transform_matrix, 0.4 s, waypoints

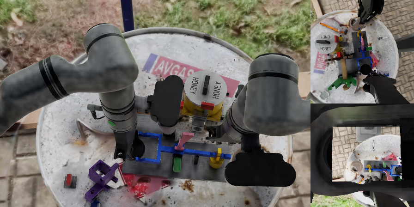R 341 -96 157, 25 0 -97, 1 100 0, 17. L 332 101 105, 0 -1 -100, -98 19 0, 3. Camera 12 29 846, 51 2 -86, 4 -100 0
right matrix: -0.968 0.009 0.252 0.341 0.009 1.000 0.002 -0.096 -0.252 0.005 -0.968 0.157; gripper: 0.017
left matrix: -0.194 -0.981 -0.001 0.332 -0.981 0.194 -0.013 0.101 0.013 -0.002 -1.000 0.105; gripper: 0.003

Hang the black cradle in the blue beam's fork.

right matrix: -0.967 0.008 0.253 0.341 0.009 1.000 0.002 -0.097 -0.253 0.004 -0.968 0.157; gripper: 0.018
left matrix: -0.178 -0.984 -0.001 0.336 -0.984 0.178 -0.013 0.093 0.013 -0.001 -1.000 0.105; gripper: 0.000
